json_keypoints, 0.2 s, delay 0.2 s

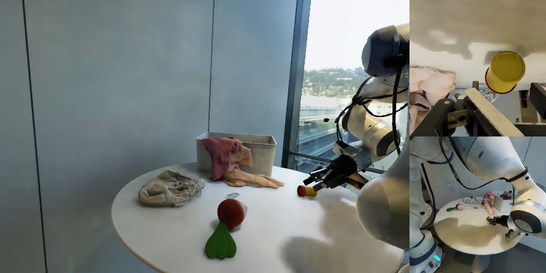R 336 -330 44, 49 71 -51, -80 60 5, 61. Camera 32 486 331, 73 -66 -15, -67 -74 4
{"arm": {"points": [276.6, -415.4, 104.9, 368.3, -354.6, 42.2, 303.4, -306.4, 46.2]}}

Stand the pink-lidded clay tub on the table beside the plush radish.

{"arm": {"points": [275.2, -419.1, 121.2, 367.0, -358.2, 58.9, 302.2, -310.5, 62.0]}}
